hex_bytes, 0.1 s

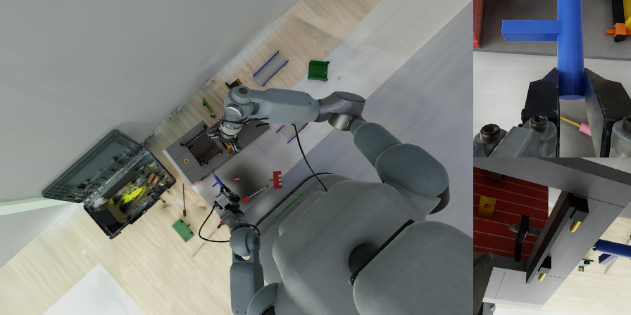R -63 1010 89, -25 87 -43, 88 2 -47, 100. L -56 1089 -63, -29 76 59, 78 -17 61, 14. Camera 1283, 0 100 6, 100 0 0

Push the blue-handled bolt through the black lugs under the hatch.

80080080080080080001084680083E7FE7FE808FFF
